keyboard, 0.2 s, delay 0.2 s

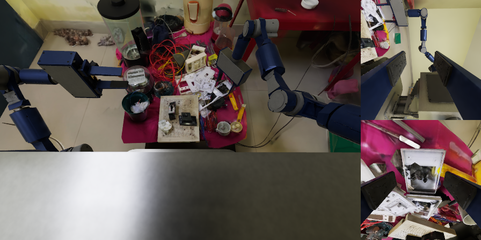R 224 653 487, 0 100 0, 56 0 -83, 84. L -176 365 297, 100 3 -1, 3 -100 -1, 50. Base. Head 0 66. Camera 723, 0 91 41, 100 0 0

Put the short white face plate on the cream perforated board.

R> d4 f1 x1
